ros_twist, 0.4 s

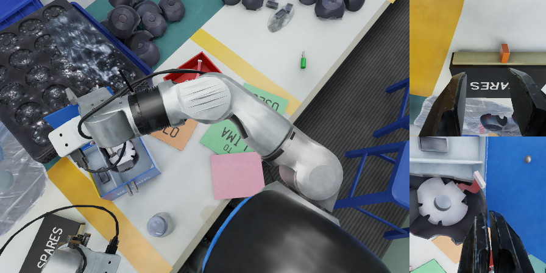R 376 -17 168, 32 7 -95, 88 -39 27, 2. L 299 222 70, 32 10 -94, -32 95 -1, 34. Camera 102 10 690, 18 -25 -95, -82 -57 0

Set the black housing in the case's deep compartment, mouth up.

right_twist: {linear: {x: 0.006, y: 0.001, z: -0.039}, angular: {x: -0.01, y: -0.09, z: 0.06}}
right_gripper: {position: 0.000}
left_twist: {linear: {x: 0.000, y: 0.000, z: 0.000}, angular: {x: 0.00, y: 0.00, z: 0.00}}
left_gripper: {position: 0.034}
